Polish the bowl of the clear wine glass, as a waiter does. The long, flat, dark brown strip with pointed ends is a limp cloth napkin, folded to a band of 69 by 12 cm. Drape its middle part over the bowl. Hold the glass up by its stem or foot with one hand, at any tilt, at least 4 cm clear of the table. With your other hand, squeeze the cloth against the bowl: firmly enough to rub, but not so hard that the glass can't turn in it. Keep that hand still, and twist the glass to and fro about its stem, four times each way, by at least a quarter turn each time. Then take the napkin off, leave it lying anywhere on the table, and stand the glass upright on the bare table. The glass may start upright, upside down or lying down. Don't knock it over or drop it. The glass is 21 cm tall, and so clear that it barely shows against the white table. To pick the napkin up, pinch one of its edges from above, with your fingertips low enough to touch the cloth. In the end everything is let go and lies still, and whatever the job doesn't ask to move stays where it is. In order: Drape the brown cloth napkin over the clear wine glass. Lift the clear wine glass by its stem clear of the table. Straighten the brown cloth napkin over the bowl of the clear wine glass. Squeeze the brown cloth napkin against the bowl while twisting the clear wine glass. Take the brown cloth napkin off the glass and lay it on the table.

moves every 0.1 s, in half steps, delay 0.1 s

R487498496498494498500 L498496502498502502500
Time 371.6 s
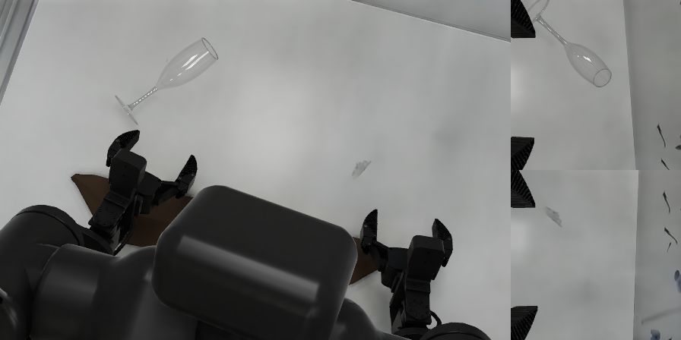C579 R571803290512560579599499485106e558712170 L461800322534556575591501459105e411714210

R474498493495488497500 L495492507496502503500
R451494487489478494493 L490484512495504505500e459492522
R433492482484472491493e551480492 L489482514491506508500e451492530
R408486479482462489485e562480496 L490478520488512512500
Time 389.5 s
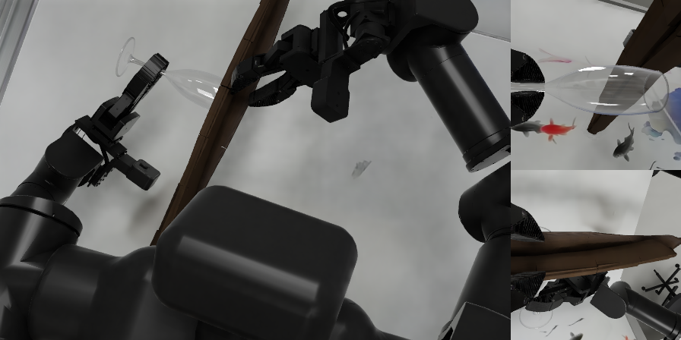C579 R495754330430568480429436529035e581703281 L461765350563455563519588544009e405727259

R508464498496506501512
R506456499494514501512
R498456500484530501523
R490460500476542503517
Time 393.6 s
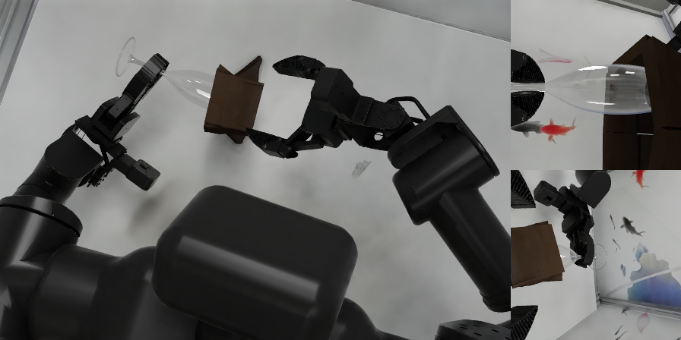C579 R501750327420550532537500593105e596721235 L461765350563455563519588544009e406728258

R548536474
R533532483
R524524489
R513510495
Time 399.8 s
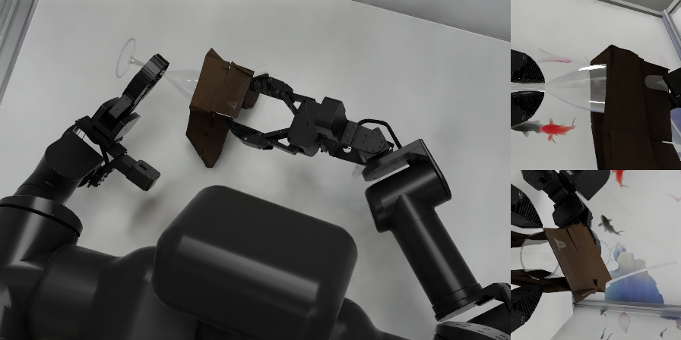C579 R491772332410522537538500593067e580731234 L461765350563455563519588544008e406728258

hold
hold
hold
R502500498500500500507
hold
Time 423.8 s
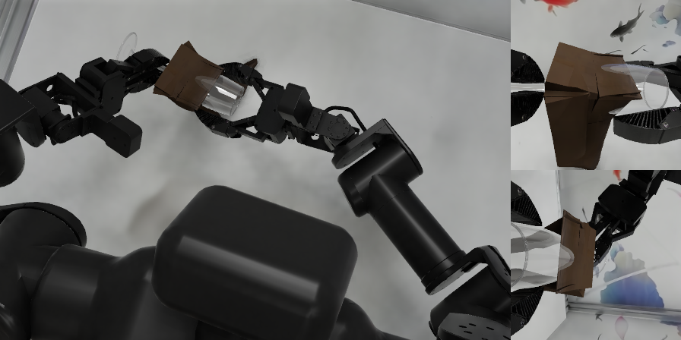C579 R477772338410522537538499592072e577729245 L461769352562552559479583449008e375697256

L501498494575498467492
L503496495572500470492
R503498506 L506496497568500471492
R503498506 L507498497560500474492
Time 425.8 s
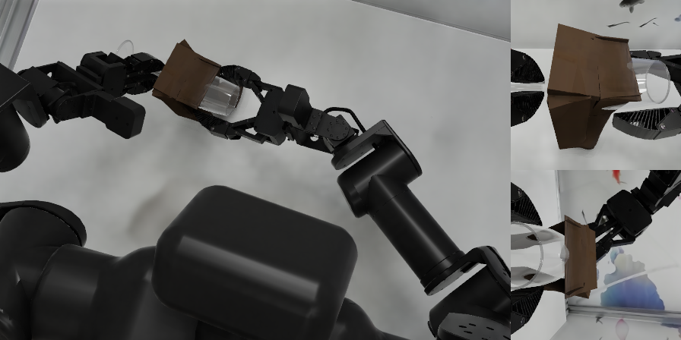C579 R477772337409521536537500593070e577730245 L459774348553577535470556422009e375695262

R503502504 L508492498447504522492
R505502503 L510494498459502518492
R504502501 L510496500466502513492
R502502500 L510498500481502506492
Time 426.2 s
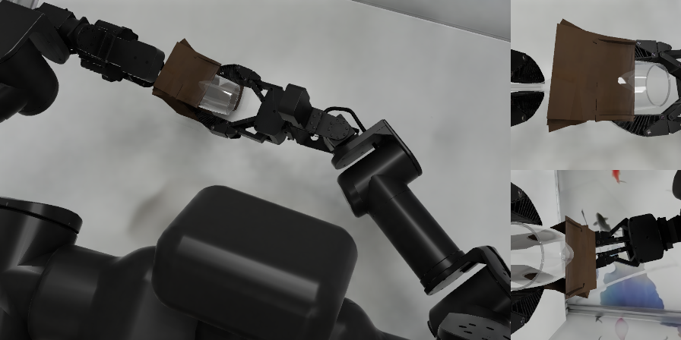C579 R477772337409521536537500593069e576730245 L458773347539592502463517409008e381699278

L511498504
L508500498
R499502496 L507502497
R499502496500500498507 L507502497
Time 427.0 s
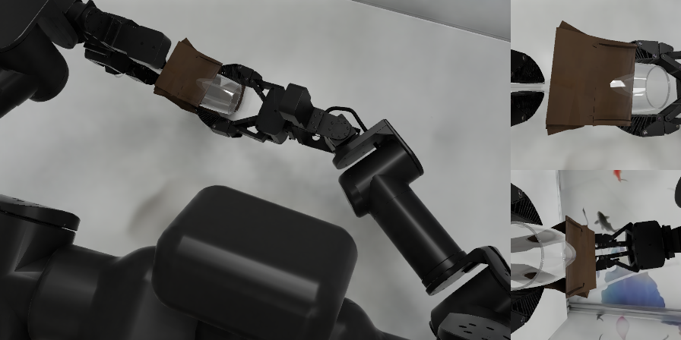C579 R478772338410522537538500593068e577729245 L459773347537593497463512408008e384701281

hold
hold
hold
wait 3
L501500504515500493492
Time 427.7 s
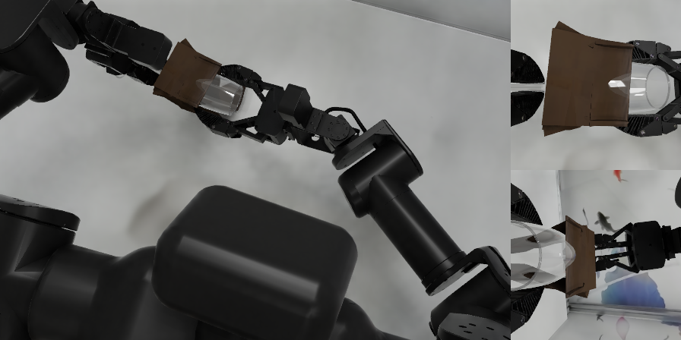C579 R477772337410522537538500593068e577729245 L460773347537593497462512408008e383701280

L503500506530500488492
L497500505544498483492
L497500505553498480492
L492500502561500478492
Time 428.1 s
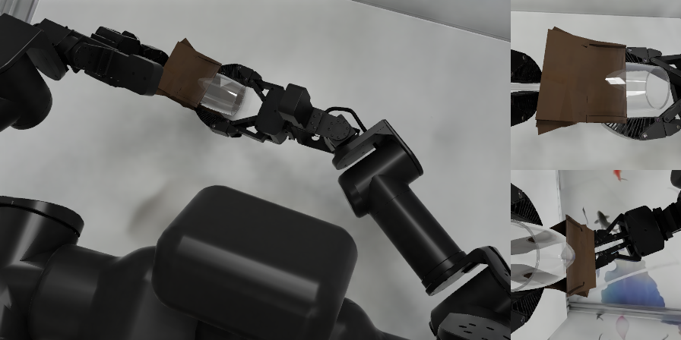C579 R478772338410522537538500592068e577729245 L462772349548585521466540415008e377696272

L492500502564500475492
L492502500570498472492
L491504498574496469492
L491506496574496469492
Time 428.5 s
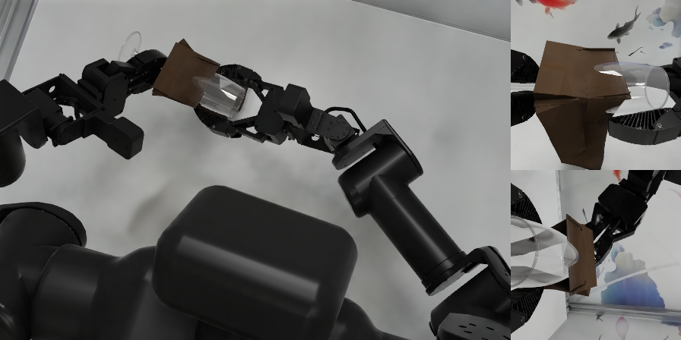C579 R477772337410522537538500593068e577729245 L463769351563550559480584450008e375695258

L493506495572498470492
R503498506 L494508499570498472492
R503498507500502502507 L496510501568498475492
R503496507 L498510500559498476492
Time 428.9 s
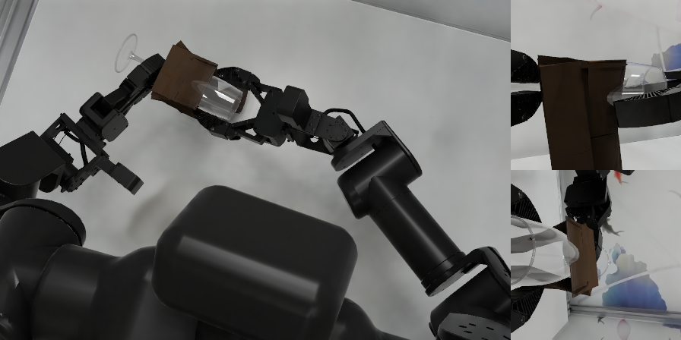C579 R477773337409522536537500593067e577729245 L462766350568495573503600504008e386711250

R501494506 L498510502551498480492
R501494504 L499508504544498483492
R498496502 L499510506536498487492
R498496502 L499510506518498497492
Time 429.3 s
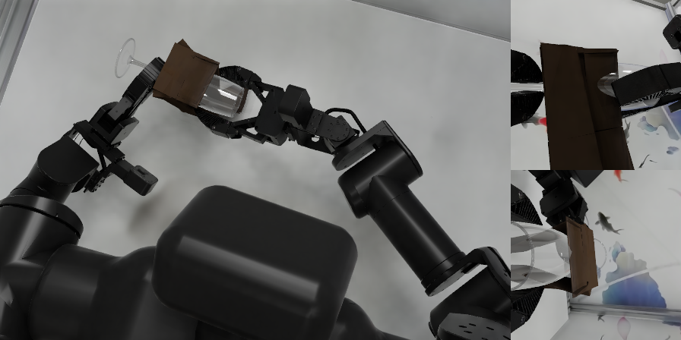C579 R477773337410522537538500593067e577730245 L461765349564457564519589541008e402725257

L502512508
R495496497 L498510502
R495498497 L496510503
R495498497 L496510503
R497498496 L498510502
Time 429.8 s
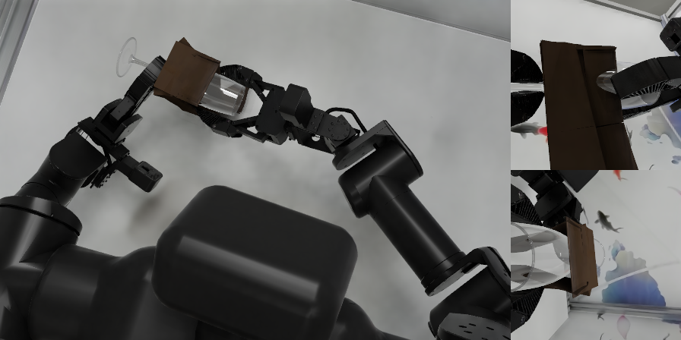C579 R478773338410522538539501592067e577730245 L462765349563453562520587545008e406728260

R498498498 L498508502
L498504500
hold
hold
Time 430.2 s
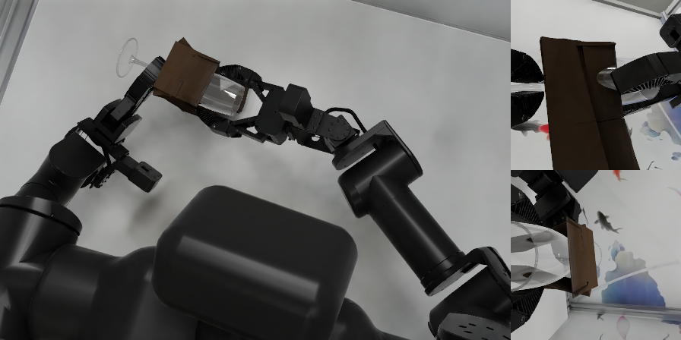C579 R478773338410522537538501592067e577730245 L462766349563454563519587545009e406728260

hold
R496496499500500500521
R493496497500500500521
R492498500500500498533
R496508503499500496523 L502492500502500498492
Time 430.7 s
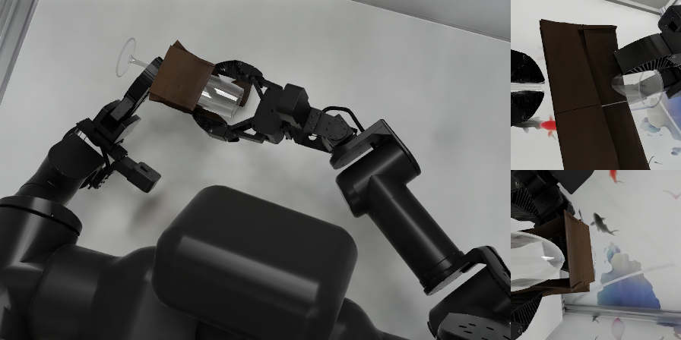C579 R476770337409520537537500593086e576730245 L461768350563456563518588544008e406728260

R497512507499502496514 L502492500502500498492
R495514507497502496506 L502494500502500498492
R499518506497502496500
R505520507497502494500
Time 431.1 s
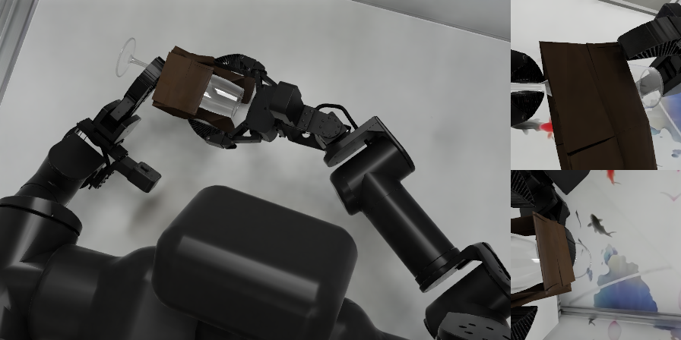C579 R473768338409519536537499593106e575730246 L461767349563455563518588544008e406728260

R509522504497502494500
R509520502497502496500
R509518502
R511520502497504494500
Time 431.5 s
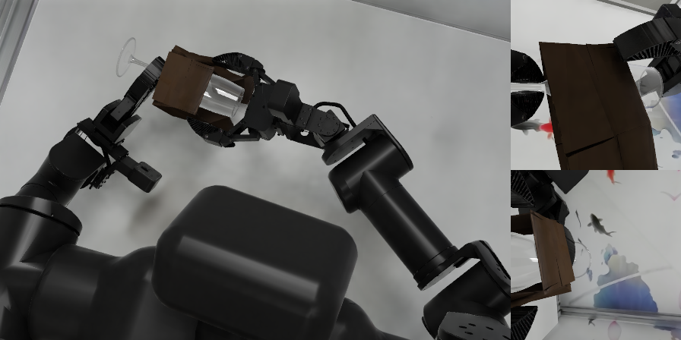C579 R472769338409519536537499593106e575730247 L461767349563455563518588545008e406728260

R511520502497504494500
R506512499
R504510499
R504508499
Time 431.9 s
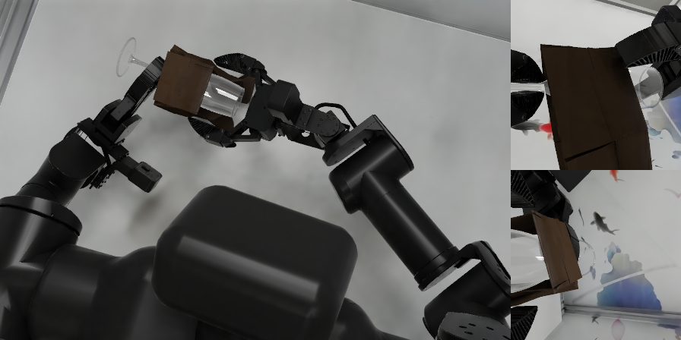C579 R473770339409521537538499593106e575730246 L461767349563454563519588545008e406728260

R504506499
hold
hold
hold
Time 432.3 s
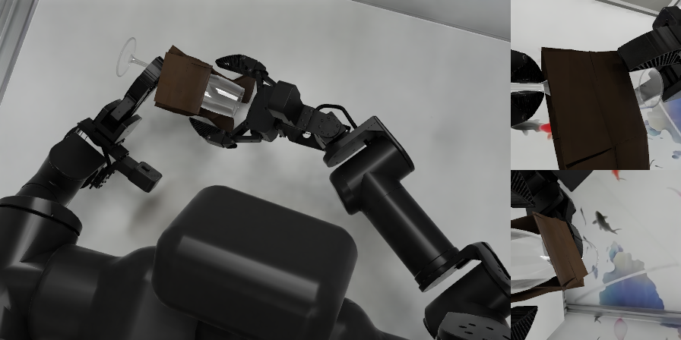C579 R474771339410522537538500592106e575730246 L462767349563454563519587545008e406728260

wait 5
R500500500500500500495
R500502502500500500495
R500502502500500500495
R502502502500500500494
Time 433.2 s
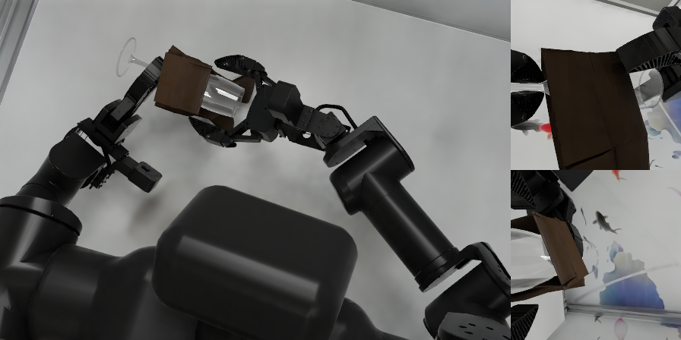C579 R474771339410522537538500592102e575730246 L461767349563454563519588545008e406728260

R502500502500498502494
R504502501500500502494
R507500503500502500494
R504498501500500500494
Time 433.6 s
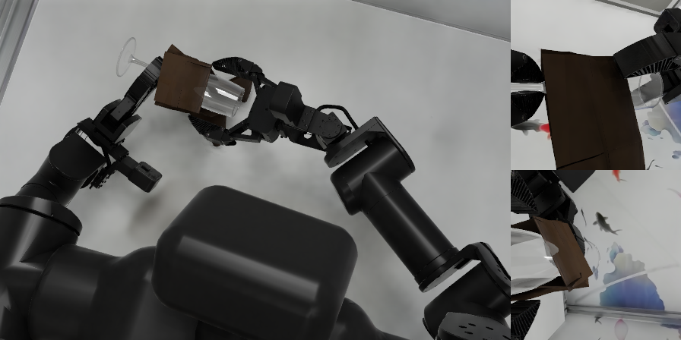C579 R474772338410522537538500593095e575730246 L461767350563454563519588545008e406728260

R502498502500500500494
R503500504500500500494
R503500504500500500494
R503498504500500500494
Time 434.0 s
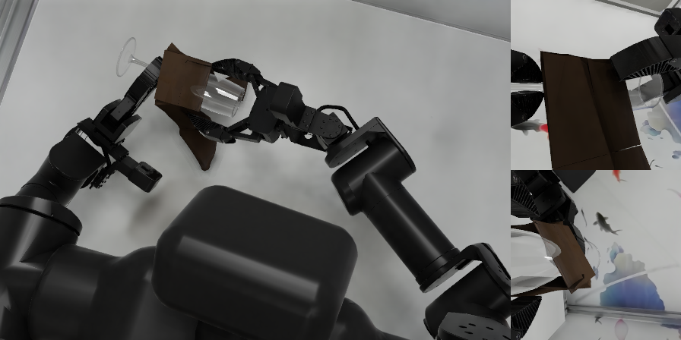C579 R474772338410522537538500593088e575730246 L461767350563454563519588545008e406728260

R503498504500500500494
R500498502500500500494
R500500502500500500494
R500500500500500500494
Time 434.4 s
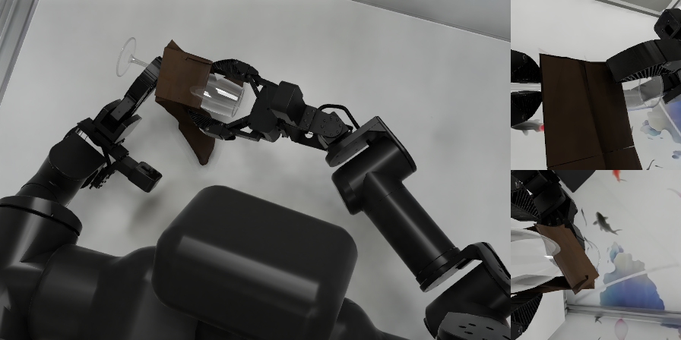C579 R474772338410522537537500593081e575730246 L461767350563454563519588545008e406728260

R500500500500500500494
R500500500500500500494
R500500500500500500494
R500500500500500500494
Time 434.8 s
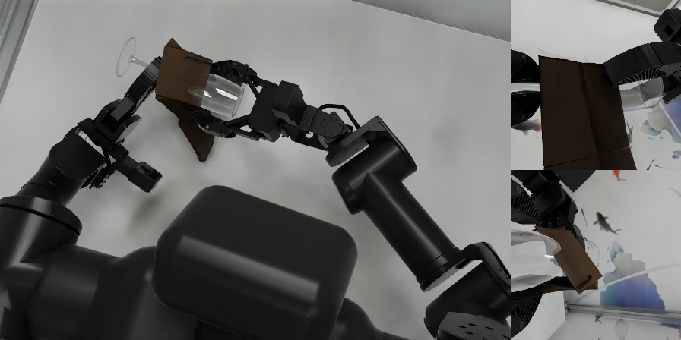C579 R475772338410522537538500593075e575730246 L461767350563454563519588545008e406728260

R500500500500500500494
R500500498500500500494
R500500498500500500494
R500500498500500500495
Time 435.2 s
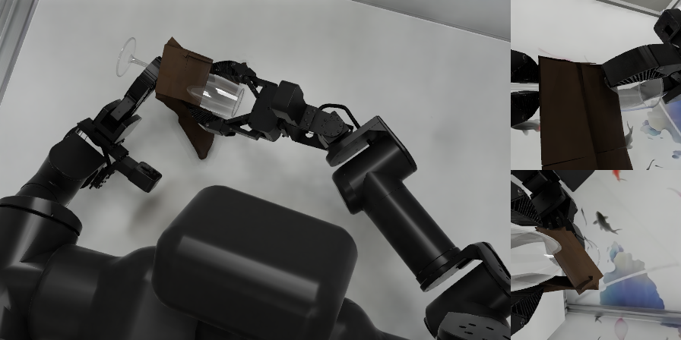C579 R475772339410522537538500593071e575730246 L461767350563455563519588545008e406728260

R498500498500500500507
hold
L500502502485500505492
L500504502470500512492
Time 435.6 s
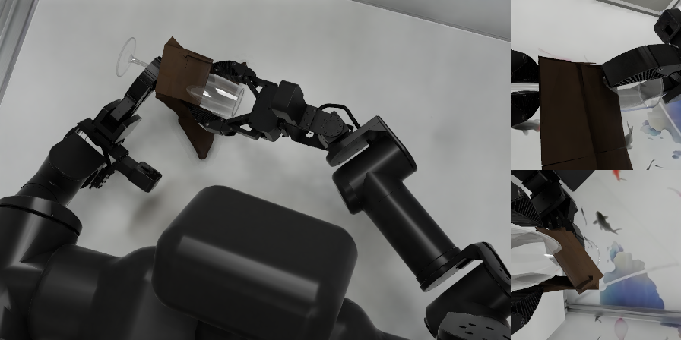C579 R475772339410522537538500592071e575730246 L462767350563456564518589543008e405727259

R497500496 L495504497457502519492
L495504497449502522492
L495504495440502526492
L497504494432502527492
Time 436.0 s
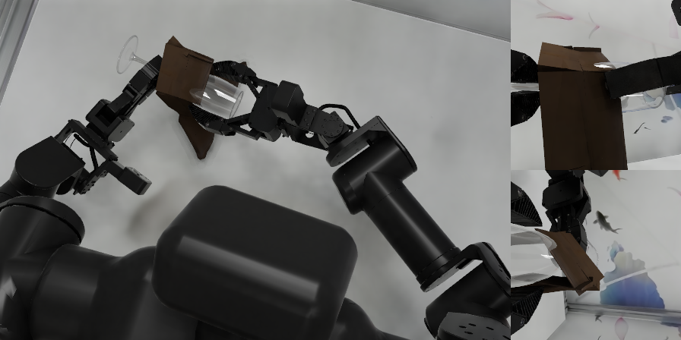C579 R475772339410522537538500593071e575730246 L462770351567491574504600509008e391716251

L497502493428502530492
L498500492426502531492
L498496492424504531492
L498496492424504531492
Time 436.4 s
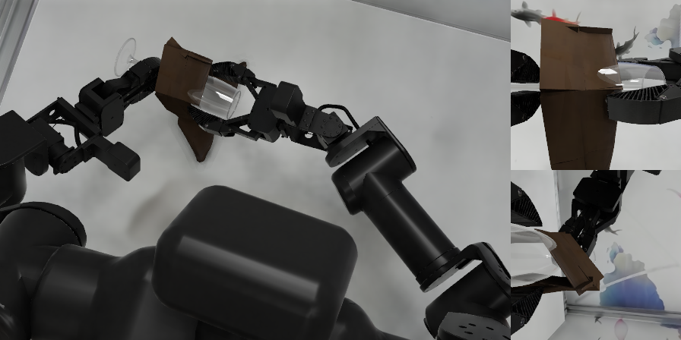C579 R474772338409522536537500593071e575730246 L460773350563546562483587453008e377699253

R505500503 L501492496430504530492
R505500503 L502492498434502529492
R505500503 L500492500442502526492
R503502504 L501492504447502522492
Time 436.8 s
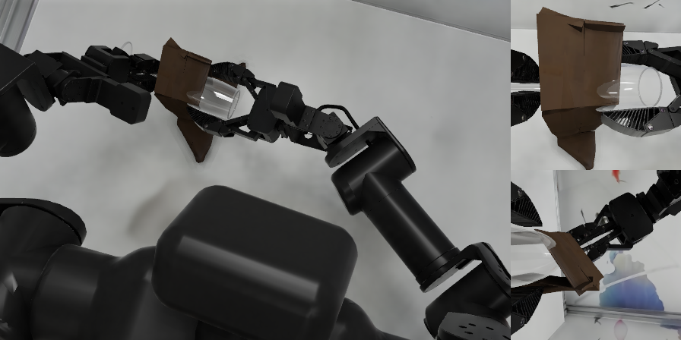C579 R474771338409521536537500593071e575730246 L459774347549584525467544417008e375694268

R503502504 L501494506457502519492
R503502504 L503494506464500513492
L503496507496500501492
L504496511526500489492
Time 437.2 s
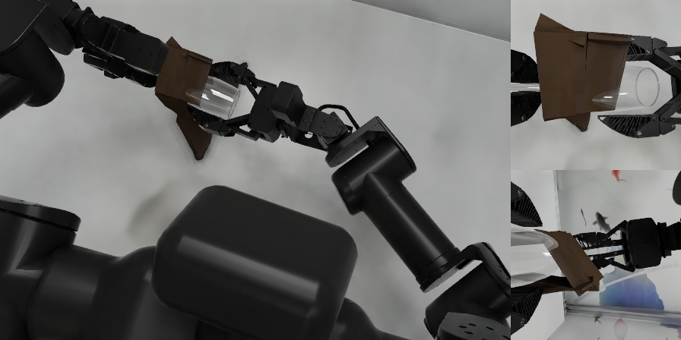C579 R475771339410521537538500592070e575730246 L459774347539592500463516409008e381699279

R497502493 L497498505544500483492
R495502493 L494498503551498480492
R495502493 L494496503561498478492
R495502493 L495496505566498475492
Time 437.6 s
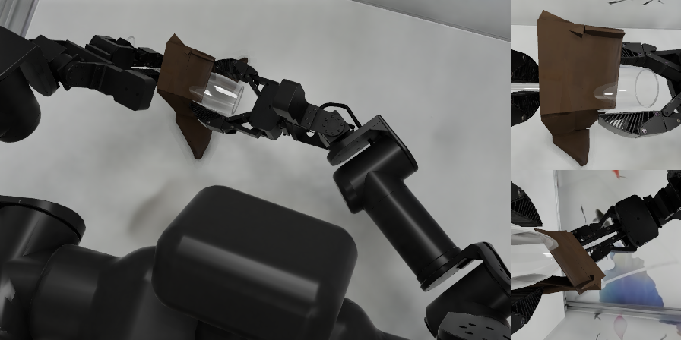C579 R475771340410522538539499592070e575730246 L461773349552580530468551420008e375692270

R494502491 L493494503572498472492
R495502493 L491494504576498469492
R495504493 L493496503577496467492
R497506494 L494498503575496467492
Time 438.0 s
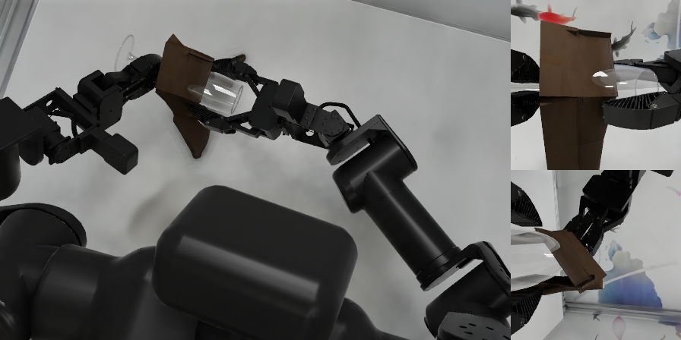C579 R475771339410521537538499592071e575730246 L461770350566539565484591462008e375696256

R499506496 L497494505572498470492
R502504500 L497492507570498470492
R504502501 L500494508564498473492
R505502503 L500496508557496477492
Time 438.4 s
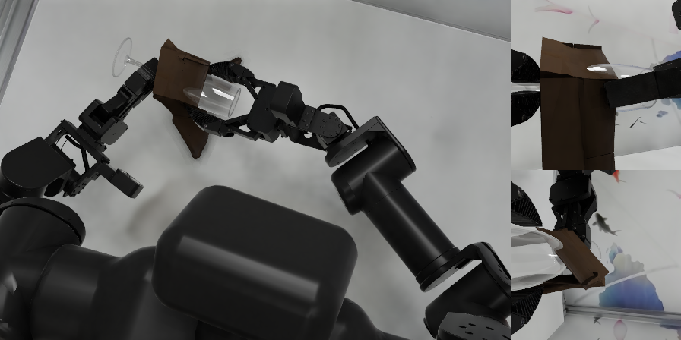C579 R474771338409521536537500593071e575730246 L460767349568485572507599514008e389715252

R505500505 L500494508545498481492
R503500506 L500496508538498485492
R503498504 L500500510506498499492
R503498504 L500506510474498511492
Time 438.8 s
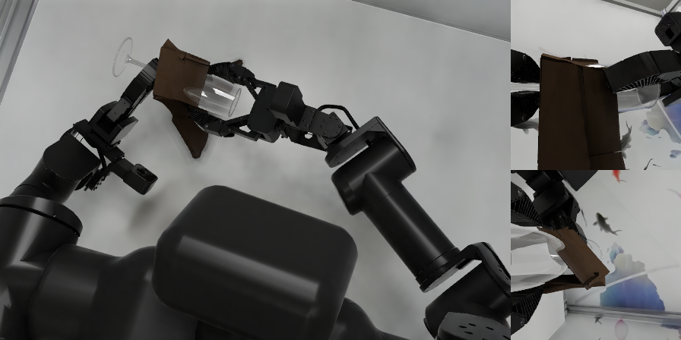C579 R475772338410522537538500593071e575730246 L461767349564457564518589542008e402725258

R496492499 L494504501457500519492
R496492499 L495504497449502522492
R496492499 L497502494439502524492
R496494501 L499502494432502527492
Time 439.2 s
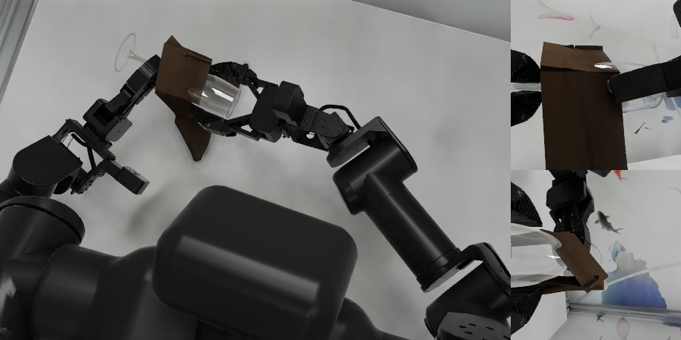C579 R475772338410522537538500593070e575730246 L461769351567490574505600509008e389715252

R496494501 L500500490428502530492
L500500490426504531492
L500500490424504531492
L500498492425504533492
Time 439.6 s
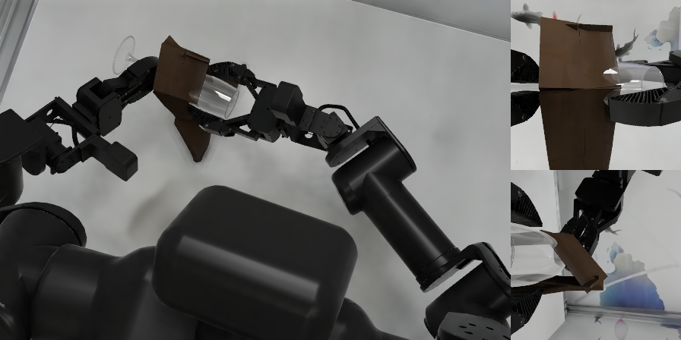C579 R474772338409522536537500593070e575730246 L460772350563545563483587454008e376697255

R503502504 L502496491428504530492
R505502503 L504492497432504527492
R505502503 L504494497440502526492
R505502505 L504494501447502522492
